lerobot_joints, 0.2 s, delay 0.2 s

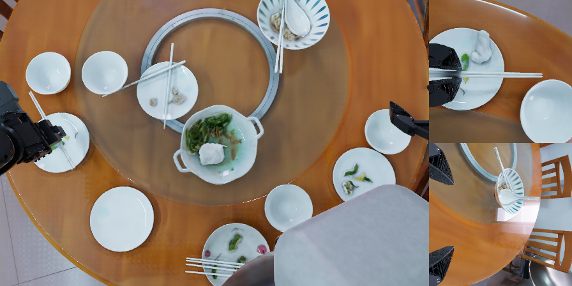R joints 18 -7 -29 -152 18 70 61, 377 -343 215, 79 21 -58, 26 -97 0, 92. L joints 62 108 29 -89 139 26 31, 426 504 68, 25 12 -96, 41 -91 0, 11. Camera 169 123 1002, 19 -3 -98, -14 -99 0
{"right_j1.pos": 18.4, "right_j2.pos": -6.5, "right_j3.pos": -28.5, "right_j4.pos": -152.3, "right_j5.pos": 18.1, "right_j6.pos": 69.5, "right_j7.pos": 60.5, "right_grip.pos": 100, "left_j1.pos": 62.1, "left_j2.pos": 108.2, "left_j3.pos": 28.6, "left_j4.pos": -89.3, "left_j5.pos": 138.8, "left_j6.pos": 25.8, "left_j7.pos": 30.7, "left_grip.pos": 11}

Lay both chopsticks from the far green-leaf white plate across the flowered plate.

{"right_j1.pos": 18.4, "right_j2.pos": -6.5, "right_j3.pos": -28.5, "right_j4.pos": -152.3, "right_j5.pos": 18.1, "right_j6.pos": 69.5, "right_j7.pos": 60.5, "right_grip.pos": 100, "left_j1.pos": 57.4, "left_j2.pos": 105.5, "left_j3.pos": 28.7, "left_j4.pos": -90.7, "left_j5.pos": 138.6, "left_j6.pos": 29.7, "left_j7.pos": 33.7, "left_grip.pos": 0}
